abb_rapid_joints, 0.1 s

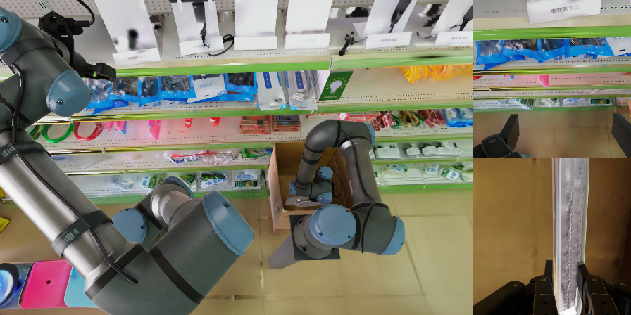R joints -99 -193 -94 9 92 78, 336 -480 -567, -13 5 -99, -99 -4 13, 24. L joints -45 -53 -110 -84 70 41, 375 362 444, 51 2 -86, 0 -100 -2, 88. Camera -154 -33 953, 46 1 -89, -2 -100 -2
T_ROB_R: MoveAbsJ [-99.2,-192.7,-94.3,9.3,91.5,77.5], vmax, fine, tool0;
T_ROB_R: g_MoveTo 24.1;
T_ROB_L: MoveAbsJ [-44.6,-53.0,-110.0,-83.6,69.8,40.7], vmax, fine, tool0;
T_ROB_L: g_MoveTo 87.5;

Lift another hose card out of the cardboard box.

T_ROB_R: MoveAbsJ [-99.0,-190.3,-96.9,9.9,91.7,77.8], vmax, fine, tool0;
T_ROB_R: g_MoveTo 0.0;
T_ROB_L: g_MoveTo 87.6;
